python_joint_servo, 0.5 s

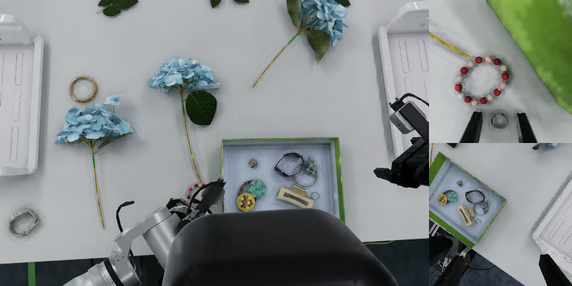R joints 16 -80 -20 -129 -82 65 -94, 261 -339 266, 22 24 -95, 57 -82 -7, 87. L joints -16 26 -52 -106 6 69 68, 185 61 17, 20 -17 -96, -64 -77 0, 40. Camera 166 13 1055, 18 -1 -98, -6 -100 0
right.servo_j([0.285, -1.400, -0.357, -2.260, -1.427, 1.138, -1.649])
right.gripper.move(0.087)
left.servo_j([-0.288, 0.457, -0.908, -1.851, 0.106, 1.207, 1.187])
left.gripper.move(0.040)

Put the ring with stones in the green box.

right.gripper.move(0.088)
left.servo_j([-0.291, 0.452, -0.908, -1.839, 0.106, 1.197, 1.188])
left.gripper.move(0.039)
